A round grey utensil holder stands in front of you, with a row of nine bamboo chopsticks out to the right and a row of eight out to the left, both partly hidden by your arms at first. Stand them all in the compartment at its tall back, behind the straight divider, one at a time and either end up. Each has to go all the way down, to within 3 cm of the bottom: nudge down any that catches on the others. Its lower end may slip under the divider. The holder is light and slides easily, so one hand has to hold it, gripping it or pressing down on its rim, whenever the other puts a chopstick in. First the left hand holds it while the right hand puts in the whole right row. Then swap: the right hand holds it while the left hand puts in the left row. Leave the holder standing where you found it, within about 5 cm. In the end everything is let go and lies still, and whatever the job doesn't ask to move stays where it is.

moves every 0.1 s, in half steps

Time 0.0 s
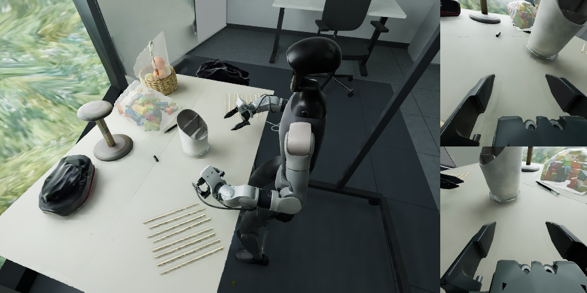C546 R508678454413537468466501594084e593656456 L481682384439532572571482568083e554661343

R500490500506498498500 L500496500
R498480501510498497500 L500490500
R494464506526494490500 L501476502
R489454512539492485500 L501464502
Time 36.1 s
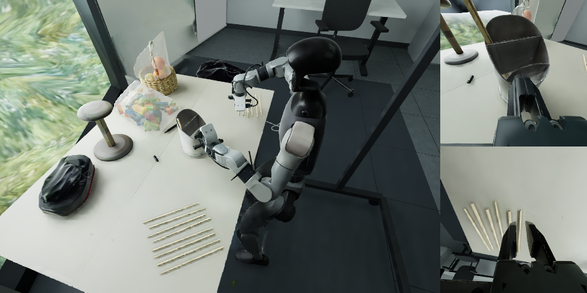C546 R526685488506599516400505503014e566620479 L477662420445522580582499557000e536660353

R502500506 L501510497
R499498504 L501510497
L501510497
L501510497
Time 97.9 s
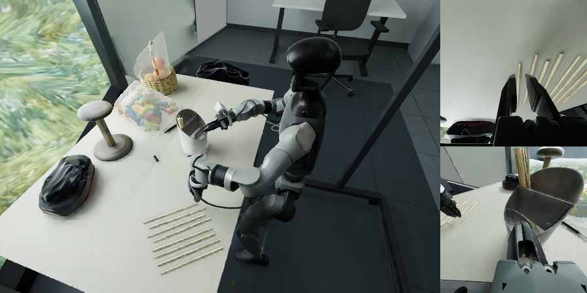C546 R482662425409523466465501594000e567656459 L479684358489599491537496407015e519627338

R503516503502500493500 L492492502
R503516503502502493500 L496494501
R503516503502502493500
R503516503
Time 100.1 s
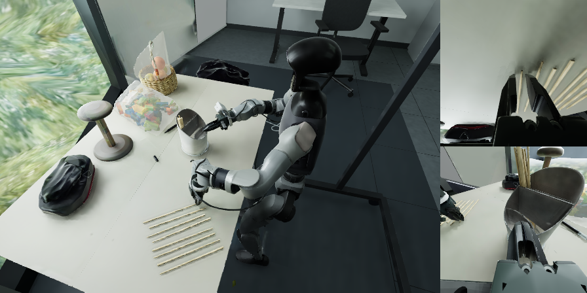C546 R482662425409524466465500594000e567656459 L479690358487599492537497407015e520630339

R503516503 L500500500
R503516503 L500500500500500500500
R503516503
R503516503
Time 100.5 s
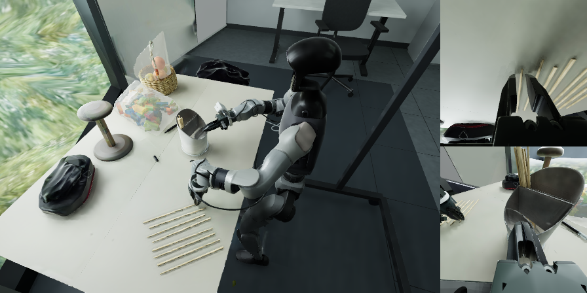C546 R482662425409524466465500594000e567656459 L478690358486599492538497407015e520630339

R503516503
R503516503 L502504499500500500494
R503516503 L502506499500500500494
R503516503 L502506499500500500487
R503516503 L504506499499500498490
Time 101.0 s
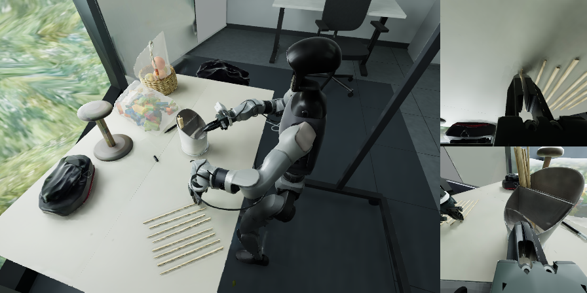C546 R482662425409524466465500594000e567656459 L478690358486599493537499407003e520630339

R501516504 L503506497
R503516503 L505506496
R503516503 L503504497
R503516503 L501494504502496499498
R503516503 L501482508506494500498
R503516503 L500456525520484502498
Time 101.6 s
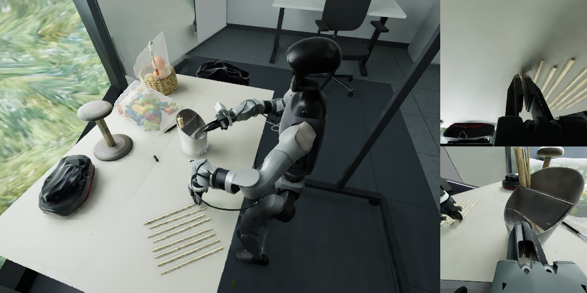C546 R482662425409524466465500594000e567656459 L479689358486599493540499408003e520629338

R503516503 L495432544532476507498
R503516503 L500408565546470506498
R503516503 L505392580554468506498
R501516504 L510380591560468504498
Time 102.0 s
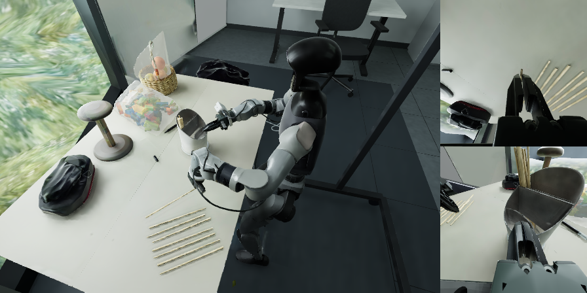C546 R482662425409524466465500594000e567656459 L479674367483597514555522419003e523624334

R501516504 L514376594563470501498
R503516503 L517374593564474496498
R503516503 L517374591565476492498
R503516503 L516372589565478487498
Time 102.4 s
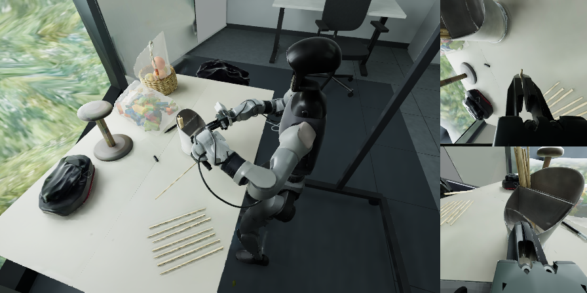C546 R482662425409524466465500594000e567656459 L481653383480587545568545443003e525620332

R503516503 L517372585567478485498
R501516504 L516372581565478481498
R503516503 L514374584566480477498
R503516503 L511376580565480473498
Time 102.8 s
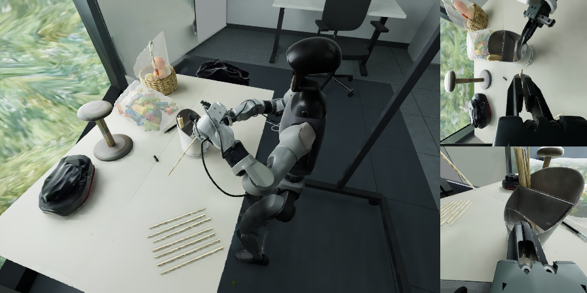C546 R482662425409524466465500594000e567656459 L483632397482566573580553472003e522619335

R503516503 L509380575563480467498
R503516503 L502384571562480463498
R503516503 L497388568560480459498
R503516503 L482394567557478454498
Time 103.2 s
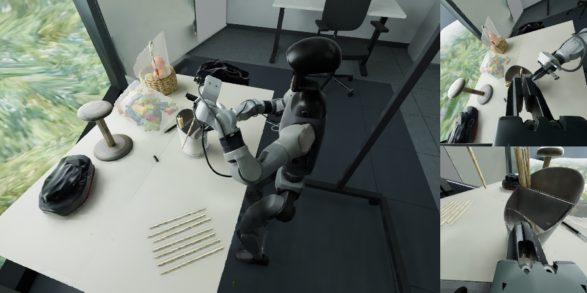C546 R482662425409524466465500594000e567656459 L484611412484539591592540499003e515618343

R503516503 L472398568556478451498
R503516503 L450420573548480453498
R503516503 L433440574540480455498
R503516503 L430466569526484469498
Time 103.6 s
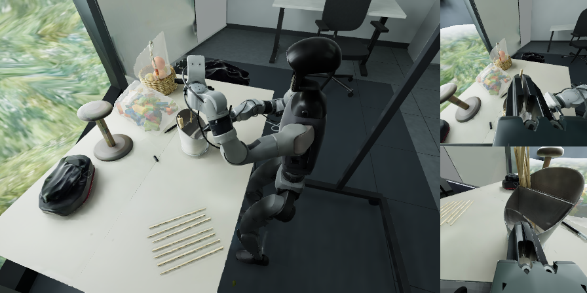C546 R482662425409524466465500594000e567656459 L476598426482517597598510517003e509616358

R503516503 L436486563515488481498
R503516503 L453496544506492494498
R503516503 L471498533504494499498
R503516503 L488494514
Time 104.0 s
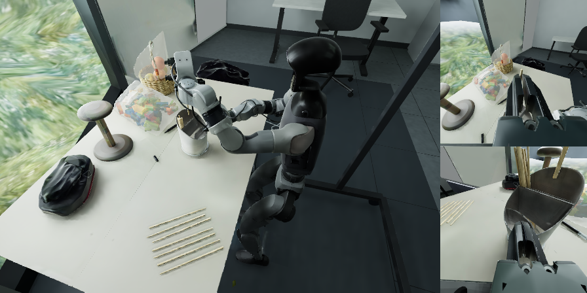C546 R482662425409524466465500594000e567656459 L468599433479514597598501522003e507615366

R503516503 L499490509
R503516503 L504488505
R503516503 L504488505
R503516503 L506488506
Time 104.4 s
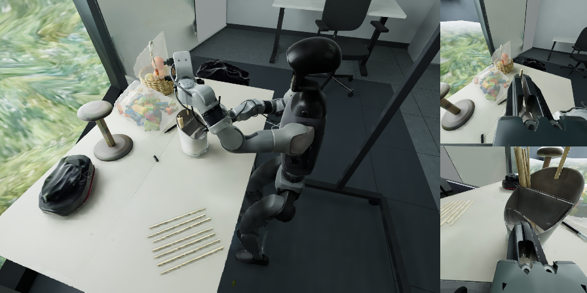C546 R482662425409524466465500594000e567656459 L467599434478514597598501522003e507615367

R503516503 L506488506
R501516504 L506492504
R503516503 L503494503
R503516503 L503496501
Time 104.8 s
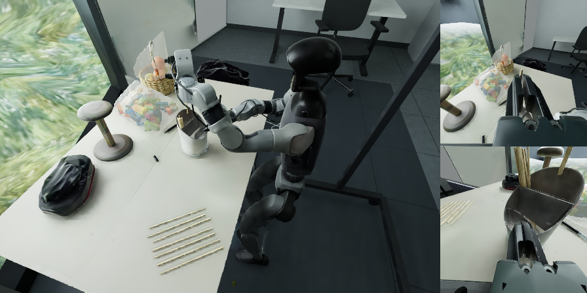C546 R482662425409524466465500594000e567656459 L468597434478513597598503522003e507614367

R503516503
R503516503
R503516503
R503516503 L497518499
R501516504 L497532497497500499498
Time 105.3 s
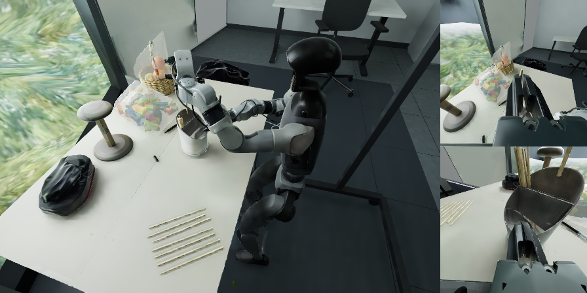C546 R482662425409524466465500594000e567656459 L468599434478514597598503522003e507615367

R503516503 L499568509490500501498
R503516503 L500594519484500503498
R503516503 L503616530480500504498
R503516503 L505616536479500507498
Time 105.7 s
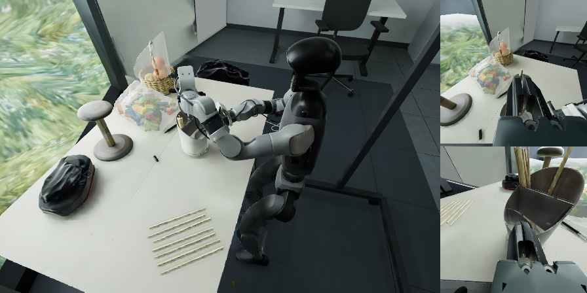C546 R482662425409524466465500594000e567656459 L468617438478523595598504521003e508624367

R503516503 L504604532483500506498
R501516504 L502594525487500504498
R503516503 L500566513493498504498
R503516503 L500542506
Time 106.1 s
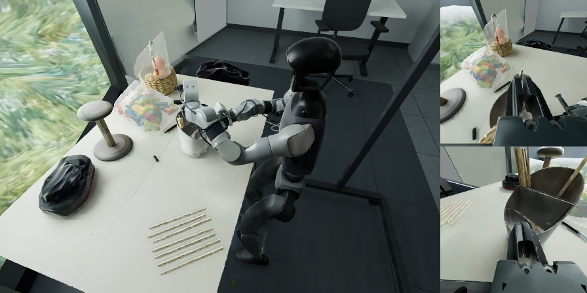C546 R482662425409524466465500594000e567656459 L469633442478530593598508521003e509631368

R503516503 L499518503499500503514
R503516503 L501506502501500502512
R503516503 L501498489499502503507
R503516503 L504492480496504506500
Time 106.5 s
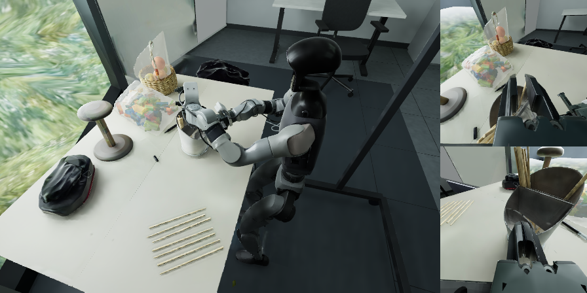C546 R482662425409524466465500594000e567656459 L469634441477530593597510521013e509631367

R503516503 L510488453485508513500
R503516503 L516488434475510521500
R503516503 L521494407464516531500
R503516503 L525504395455522536500
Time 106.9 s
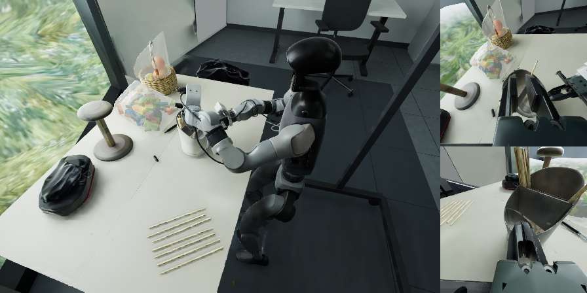C546 R482662425409524466465500594000e567656459 L470632427478543588596527511013e510627356

R503516503 L523516388449524537500
R503516503 L523528390447526536500
R503516503 L519542389444526535500
R503516503 L516550388441524534500
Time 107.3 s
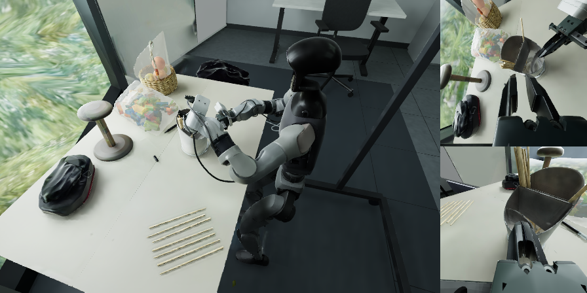C546 R482662425409524466465500594000e567656459 L474637406478565573587547484013e515621343

R503516503 L515556390440524530500
R503516503 L515560390439524526500
R503516503 L513568391438526522500
R501516504 L511572391437526518500
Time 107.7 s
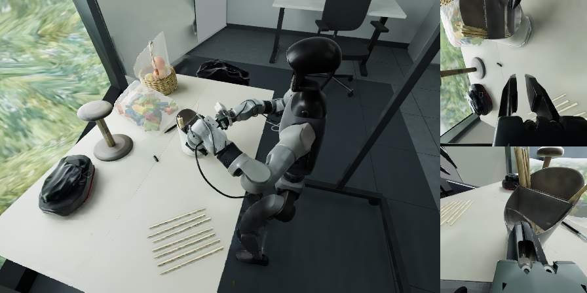C546 R482662425409524466465500594000e567656459 L476648386475584548574548453013e522618335

R503516503 L512578395439528513500
R503516503 L512582395438528510500
R503516503 L515590396440530503500
R503516503 L516594398441532498500
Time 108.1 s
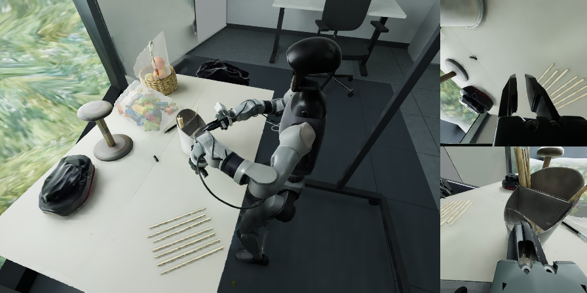C546 R482662425409524466465500594000e567656459 L479663370478596519560529425013e525618332

R503516503 L516596407448534494500
R503516503 L519596414453534490500
R501516504 L520584431462530487500
R503516503 L519572441470524486500
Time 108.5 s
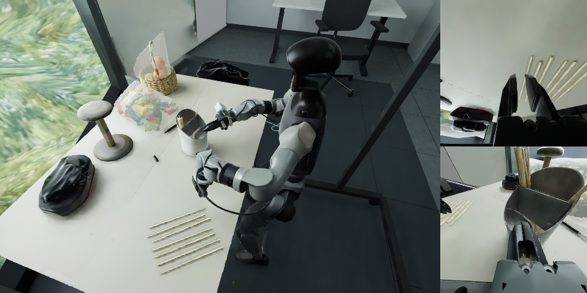C546 R482662425409524466465500594000e567656459 L483678357485599498541504409013e525621332

R503516503 L516550459482516491500
R503516503 L515534468487510494500
R503516503 L508518480494502496500
R503516503 L504508486
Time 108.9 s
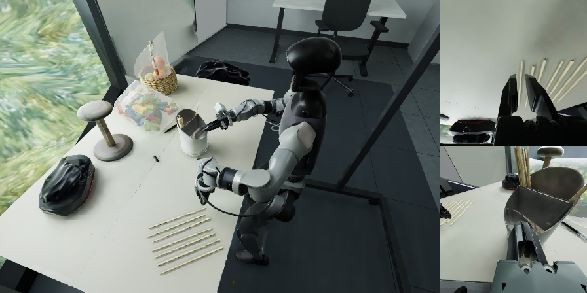C546 R482662425409524466465500594000e567656459 L485683354488599493534497406013e524623333

R501516504 L503506491
R503516503 L501504491
R503516503 L501504491
R503516503 L501504491
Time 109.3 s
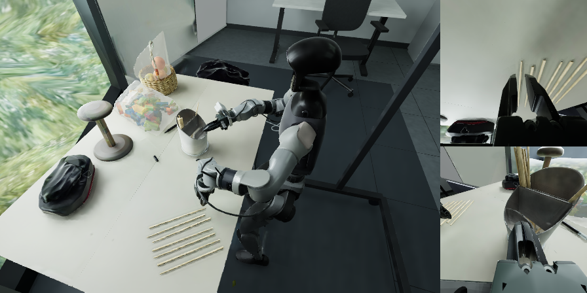C546 R482662425409524466465500594000e567656459 L485684353488599492535497407013e524623333

R503516503 L502502493
R503516503 L501500496
R503516503
R503516503
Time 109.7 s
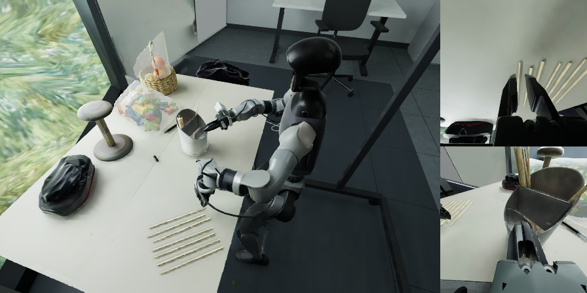C546 R482662425409524466465500594000e567656459 L485684353489599492536497407013e525624333

R503516503
R503516503
R503516503 L499510498498498501500
R503516503 L497520497499496503500
R503516503 L497528497
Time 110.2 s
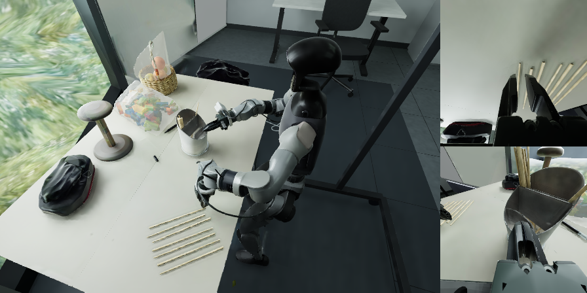C546 R482662425409524466465500594000e567656459 L485686352488599492537497407013e525624333

R503516503 L497532499500496500500
R503516503 L500528500
R501516504 L501522497
R503516503 L501512497498500501486
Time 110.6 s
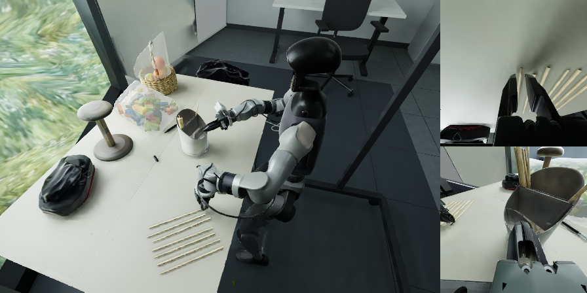C546 R482662425409524466465500594000e567656459 L485690352488599492539497408008e524626333

R503516503 L502508499498500501486
R503516503 L503504501
R503516503 L502504499
R503516503 L503504501
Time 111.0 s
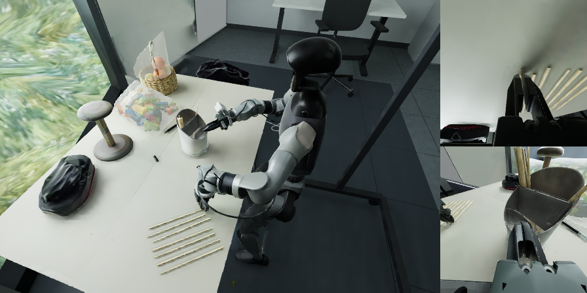C546 R482662425409524466465500594000e567656459 L484690352487599491539497408003e524626333

R503516503 L502492506504498499498
R503516503 L502482512506494500498
R503516503 L500456532517484501498
R503516503 L497434549528476503498
R503516503 L500408571540470502498
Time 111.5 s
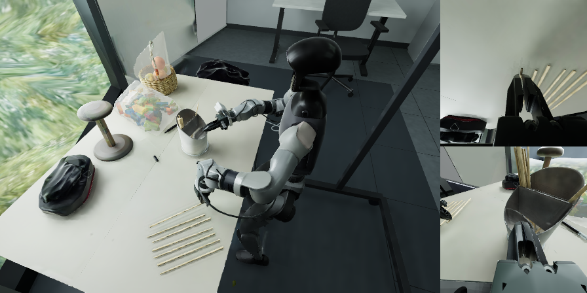C546 R482662425409524466465500594000e567656459 L484683356487599499549506413003e526623332

R503516503 L503392587549466501498
R503516503 L505384599554466499498
R503516503 L507382601558468498498
R503516503 L509380600559470496498
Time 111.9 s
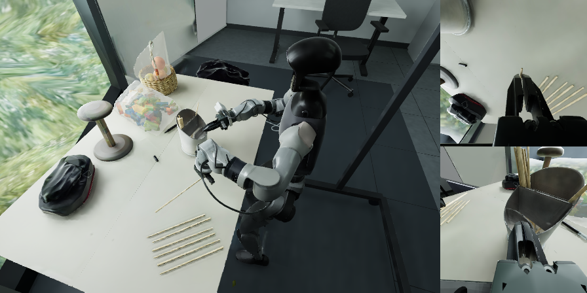C546 R482662425409524466465500594000e567656459 L485663372484595526565530430003e527618330

R503516503 L509378598560472491498
R503516503 L508380596561474487498
R503516503 L507380594562474484498
R503516503 L508382590562476482498
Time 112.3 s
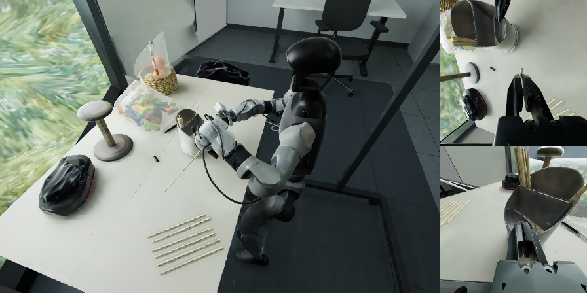C546 R482662425409524466465500594000e567656459 L485643388483581555578546457003e525616332

R503516503 L505382589563478480498
R503516503 L500384584563478475498
R503516503 L497384583562478472498
R503516503 L489386577561478468498
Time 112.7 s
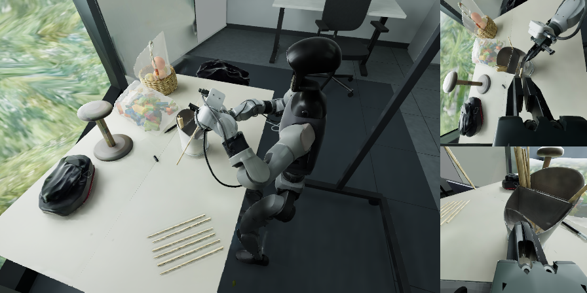C546 R482662425409524466465500594000e567656459 L485622404484558580588545485003e519616338

R503516503 L486388574560478464498
R503516503 L472394570560478459498
R503516503 L466396570558478458498
R503516503 L447412572552480460498
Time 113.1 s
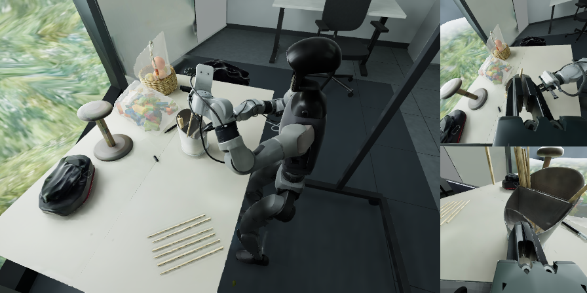C546 R482662425409524466465500594000e567656459 L480604418483530594596524510003e512616350

R503516503 L437426573547482462498
R503516503 L434456568533486472498
R503516503 L440474561521490481498
R501516504 L457486543512492492498
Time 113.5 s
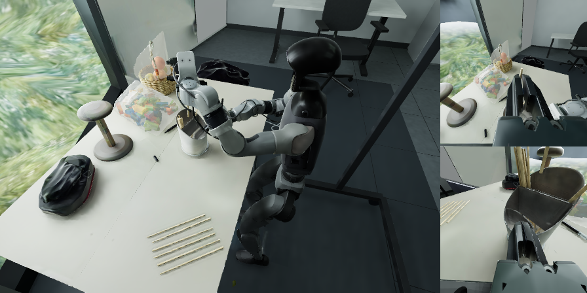C546 R482662425409524466465500594000e567656459 L469597430480515597598503520003e508614363

R503516503 L471494533506496498498
R503516503 L488494516
R503516503 L499490511
R503516503 L509488508
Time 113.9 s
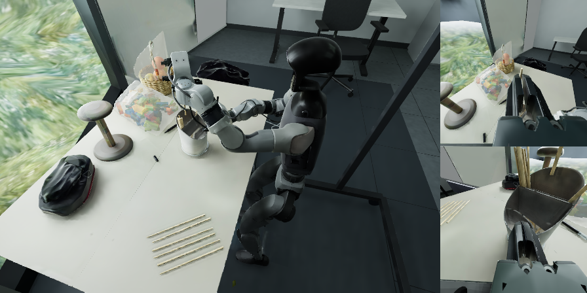C546 R482662425409524466465500594000e567656459 L466598432477514596597501523003e507613366

R503516503 L509488508
R503516503 L511488507
R503516503 L511488507
R503516503 L508490506
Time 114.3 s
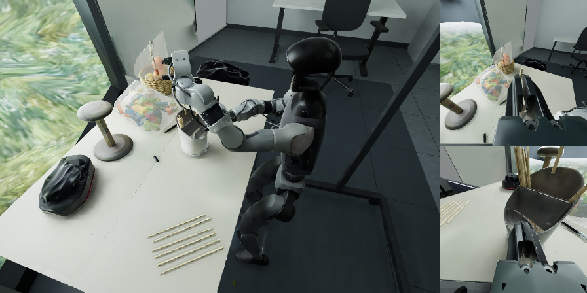C546 R482662425409524466465500594000e567656459 L466597433478514596597502522003e508613366

R503516503 L506492504
R503516503 L503496503
R503516503
R503516503
R503516503
R503516503
R503516503 L501518502
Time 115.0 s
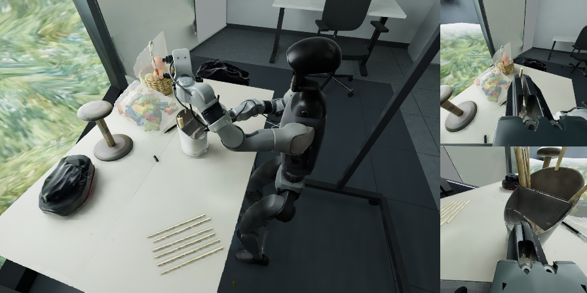C546 R482662425409524466465500594000e567656459 L467597433478513597598503521003e508613367

R503516503 L501536502497498499498
R503516503 L505570515492500501498
R503516503 L509592527486500502498
R503516503 L509612535481500506498
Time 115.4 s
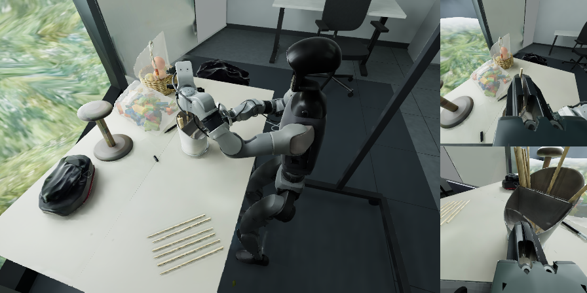C546 R482662425409524466465500594000e567656459 L468611436479520596598504521003e507621366

R503516503 L508618537479500507498
R503516503 L504606532483498506498
R503516503 L502594525487498504498
R503516503 L500566513493498504498
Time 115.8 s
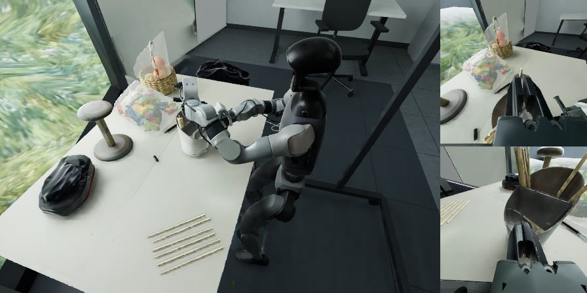C546 R482662425409524466465500594000e567656459 L469630442478529593598507521003e509629368

R503516503 L498544507
R503516503 L499520503499500503514
R503516503 L498508501501500502511
R503516503 L500500487497500503507
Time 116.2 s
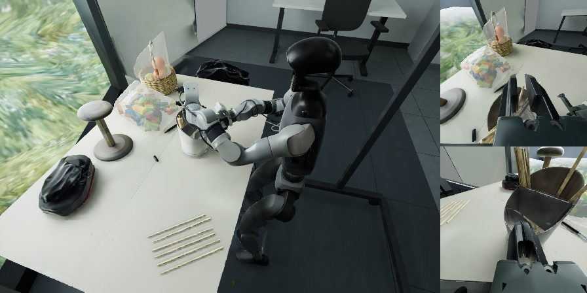C546 R482662425409524466465500594000e567656459 L469634442478530593597510521013e509631367

R503516503 L503492478494502506500
R503516503 L509490451482508514500
R503516503 L513490431473512519500
R503516503 L515496405461516529500
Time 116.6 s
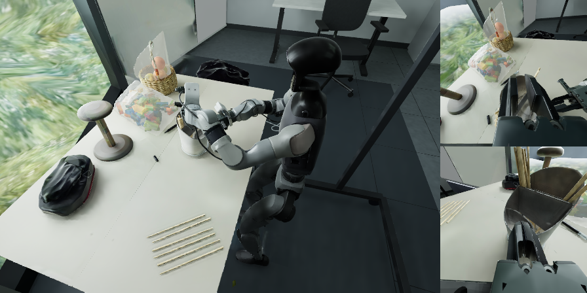C546 R482662425409524466465500594000e567656459 L469632432478539590597521514013e509628360

R503516503 L519508391454520532500
R503516503 L516522381448522534500
R503516503 L516530381446526534500
R503516503 L514542382443526533500
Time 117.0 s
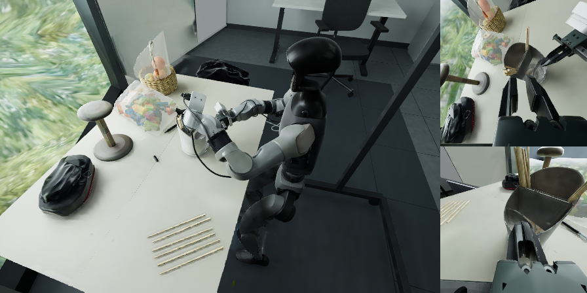C546 R482662425409524466465500594000e567656459 L472635410479561576590542491013e513621346

R503516503 L512552381441524532500
R503516503 L512558381440524528500
R503516503 L510560381441524525500
R503516503 L510564381440524522500
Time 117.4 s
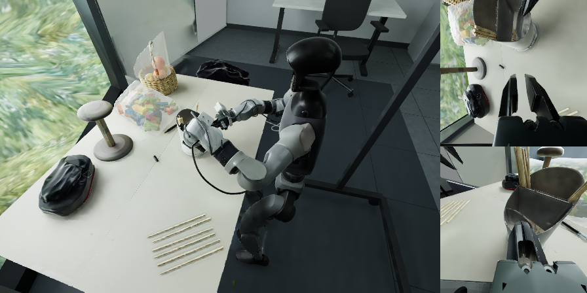C546 R482662425409524466465500594000e567656459 L474646389476582553579548461013e520618337

R503516503 L510568381441524519500
R503516503 L513574384440526515500
R503516503 L515578384440526511500
R503516503 L516582388442528504500
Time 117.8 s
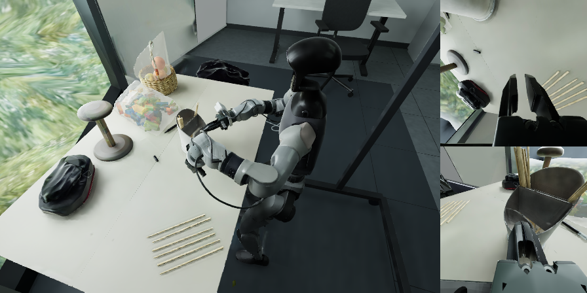C546 R482662425409524466465500594000e567656459 L477659369476594524566534433013e526617332

R503516503 L517588389443530499500
R503516503 L519590397449532493500
R503516503 L521590403453532490500
R503516503 L524580423464528486500
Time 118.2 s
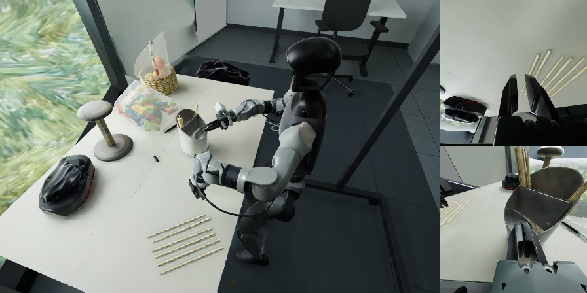C546 R482662425409524466465500594000e567656459 L481675353482598500550509414013e527619331

R503516503 L524572438472524486500
R503516503 L519550454482516489500
R503516503 L514534466489508491500
R503516503 L508518479494502496500
